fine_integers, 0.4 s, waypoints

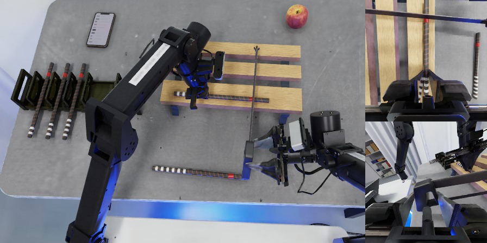R 230 -89 115, -1 97 -25, 94 -8 -32, 57. L 419 28 84, -4 -29 -96, -100 8 1, 12. Camera -16 0 863, 41 10 -91, 5 -99 -9
23037,-8934,11499,-15582,-11133,-8506,5657,41898,2789,8351,19660,-21316,2819,1214

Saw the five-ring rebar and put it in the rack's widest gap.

30464,-9844,11508,-15478,-10966,-8256,1553,41879,2784,8353,19660,-21317,2819,0
